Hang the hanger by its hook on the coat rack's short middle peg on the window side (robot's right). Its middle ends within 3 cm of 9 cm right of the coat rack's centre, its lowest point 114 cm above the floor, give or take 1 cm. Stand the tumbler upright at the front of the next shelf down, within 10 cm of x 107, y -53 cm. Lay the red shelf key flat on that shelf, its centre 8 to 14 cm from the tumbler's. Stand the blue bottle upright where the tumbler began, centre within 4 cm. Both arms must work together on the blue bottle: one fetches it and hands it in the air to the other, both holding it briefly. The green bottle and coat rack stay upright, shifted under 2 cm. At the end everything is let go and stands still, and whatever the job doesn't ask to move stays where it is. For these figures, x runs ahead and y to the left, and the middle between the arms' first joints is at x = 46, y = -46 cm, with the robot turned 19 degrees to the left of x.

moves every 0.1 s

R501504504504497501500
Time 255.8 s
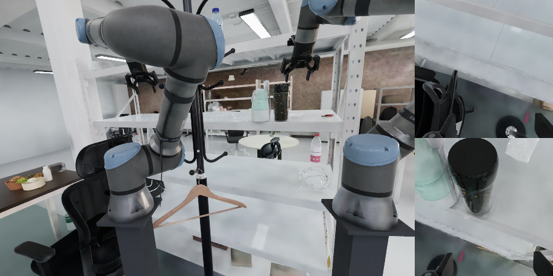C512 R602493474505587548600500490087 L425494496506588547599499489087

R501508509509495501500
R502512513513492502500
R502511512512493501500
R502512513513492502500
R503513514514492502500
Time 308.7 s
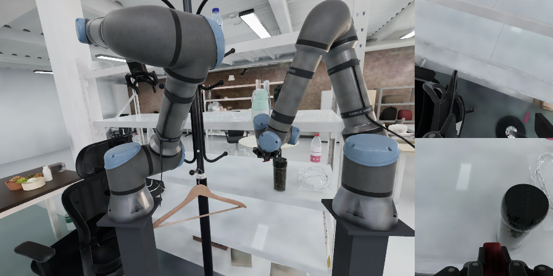C512 R577592503525577559592500461021 L425494496506588547599499489087

R498522511
R498522511
R498522512501501499490
R498523512
R498522511
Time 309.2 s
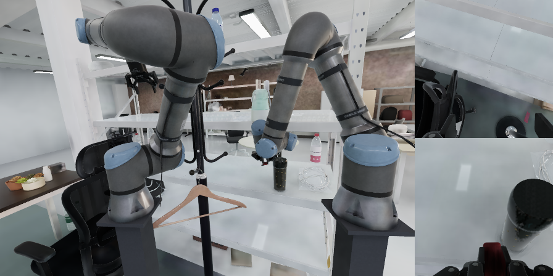C512 R576599506526576559592500460021 L425494496506588547599499489087

R499522511502501499490
R499522511
R499522512
R499522512
R499522512
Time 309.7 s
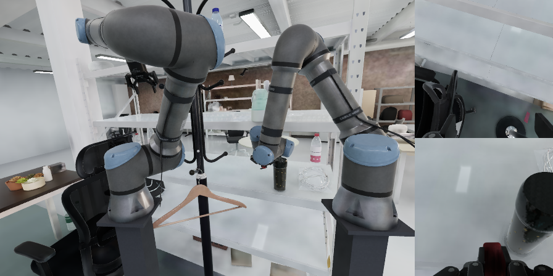C512 R575605509526575560592500460021 L425494496506588547599499489087

R499522512501501499490
R500522512
R500522512
R500522512501502499490
R500522512
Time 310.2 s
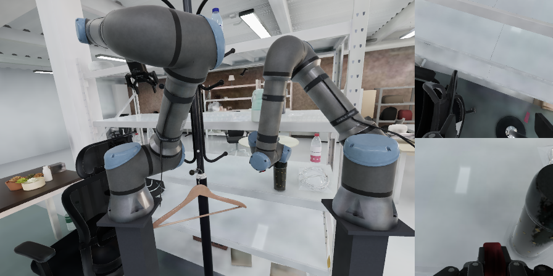C512 R575612513527575561591500459021 L425494496506588547599499489087

R500522512
R500522512
R500522512501501499490
R500522513
R500523513501501499490
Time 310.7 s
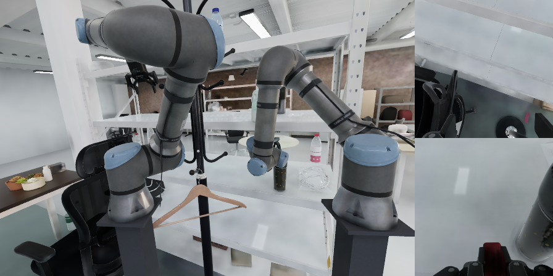C512 R574618517528574561591500458021 L425494496506588547599499489087

R500522512
R500522511501502500490
R500522511
R501522511
R501523511501501499490
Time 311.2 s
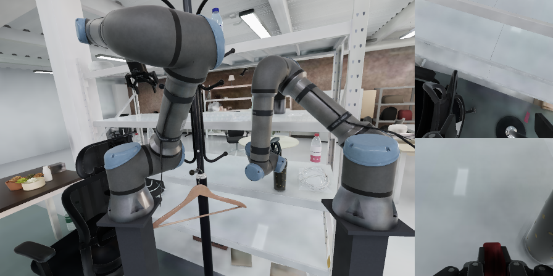C512 R574624520529573561590500457021 L425494496506588547599499489087

R501523511
R501524511501501499490
R501523511
R501523510
R502522509
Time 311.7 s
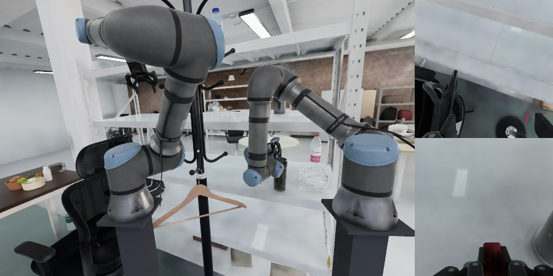C512 R573631524530573562590500456021 L425494496506588547599499489087

R502520507
R503519506
R503518505
R503516504501501499490
R502515503
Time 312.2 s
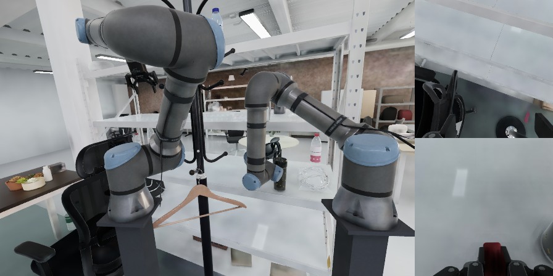C512 R574636525530572562590500456021 L425494496506588547599499489087

R502513503
R502512503
R502511502
R502510502
R503509502
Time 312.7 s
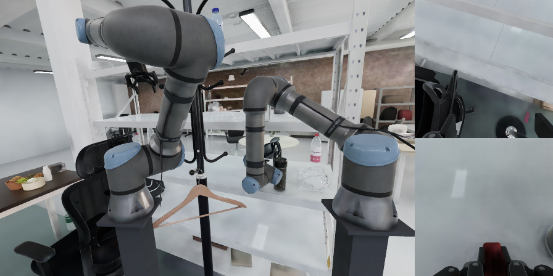C512 R574639526531572562589500455021 L425494496506588547599499489087

R503509502
R503508502
R502507501
R502507501
R502506501
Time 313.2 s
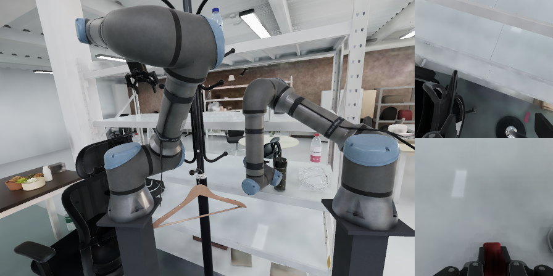C512 R574641527531572562589500455021 L425494496506588547599499489087

R502506501
R502506501
R502506501
R502505501
R502505500
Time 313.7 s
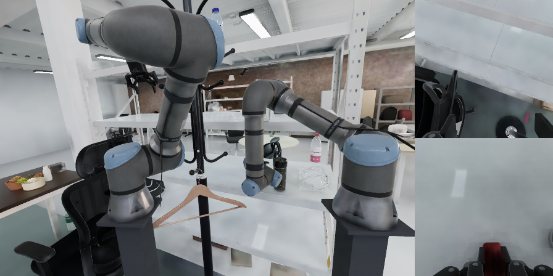C512 R574643527531572562589500455021 L425494496506588547599499489087

R502505500
R502505500
R502506501
R502505501
R502504501
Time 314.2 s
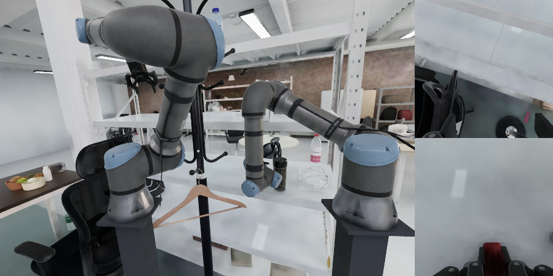C512 R574644528531572562589500455021 L425494496506588547599499489087

R502503500
R502503500500500500523
R502502499500500500523
R502501499500500500523
R501501499500500500523
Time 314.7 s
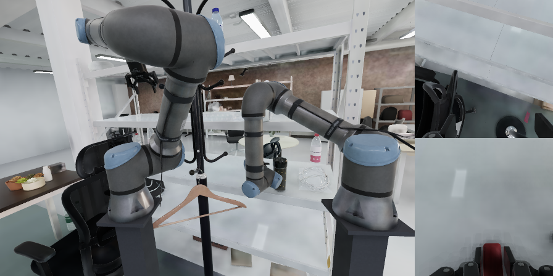C512 R574645528531572562589500455035 L425494496506588547599499489087

R501500499500500500515
hold
hold
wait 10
R496478492500498500500
R492457483499496500500
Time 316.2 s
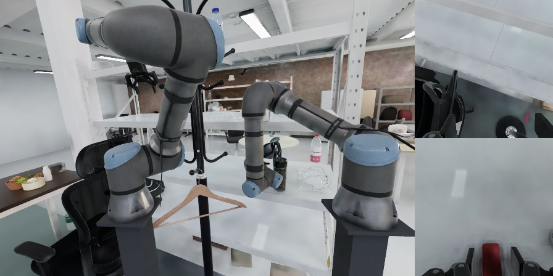C512 R574644527531572562589500455044 L425494496506588547599499489087

R489437475499493500500
R487425469499492500500
R487418467499491500500
R487415465500490500500
R491435473500492500540
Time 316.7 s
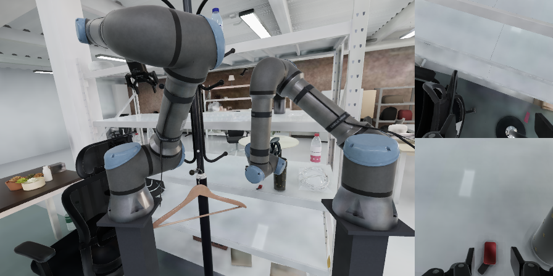C512 R570621519526572564593500463044 L425494496506588547599499489087

R491434473500492500540
R491432473500492500540
R490424472500491500540
R490417471500490500529
R491413472500489500515
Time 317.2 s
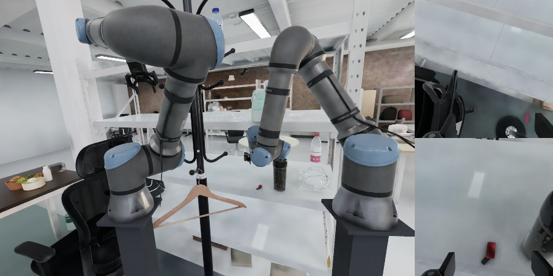C512 R567599511520572566596500471084 L425494496506588547599499489087

R494433478500492500500
R494432479501492500500
R494430480501491500500
R494422480502490500500
R494414480502489499500
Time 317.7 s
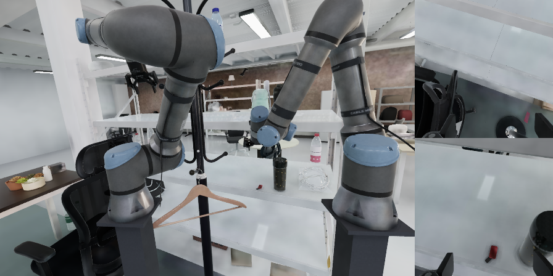C512 R565579505514572568598501479087 L425494496506588547599499489087

R495410481503488499500
R496430486502491499500
R497428488503491500500
R497425490503490500500
R497417491503489500500
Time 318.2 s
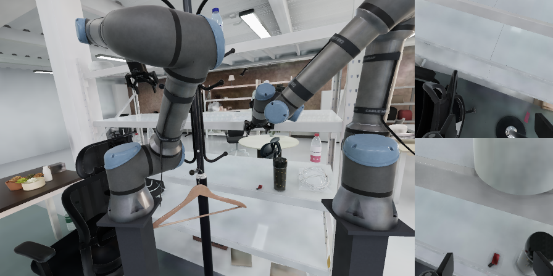C512 R563552500506569572600501491087 L425494496506588547599499489087

R497409491504488500500
R498429493503491500500
R498426494504491500500
R498424495504490500500
R498415496505489500500
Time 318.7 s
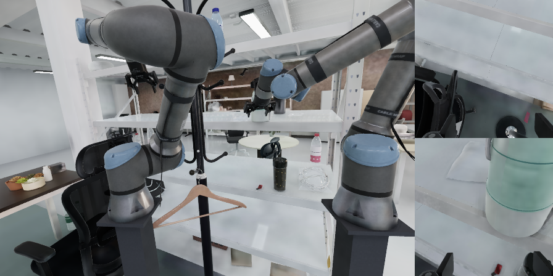C512 R562528498498567575600501502087 L425494496506588547599499489087

R497408497506489500500
R498428498505491500500
R498426498505491500500
R497423499506491500500
R495415499506491501500
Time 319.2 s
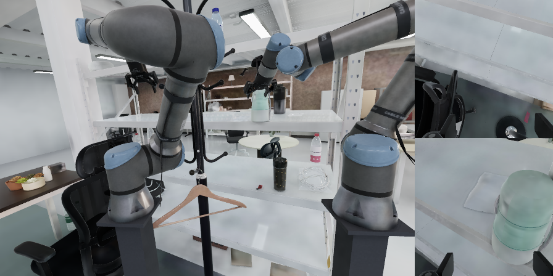C512 R561504498490562578599501512087 L425494496506588547599499489087

R494408500507490501500
R495428500506493501500
R494427501506493501500
R492425501507493501500
R488418502508492502500
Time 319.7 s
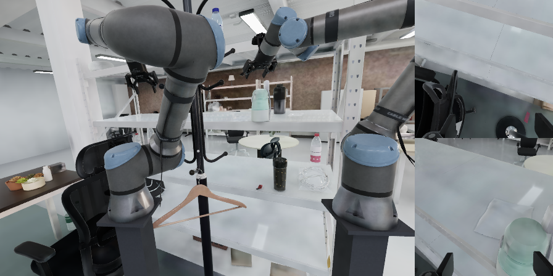C512 R559480498483557581598501520087 L425494496506588547599499489087

R485412503509492502500
R480410505509492502500
R483431504507494501500
R480432506507495501500
R478433508507495501500
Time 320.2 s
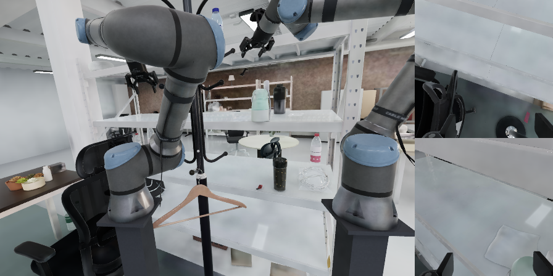C512 R555456499476549584596501528087 L425494496506588547599499489087

R474428511508495502500
R471426517508495502500
R469425522509495502500
R469428531508495502500
R471432538508496502500
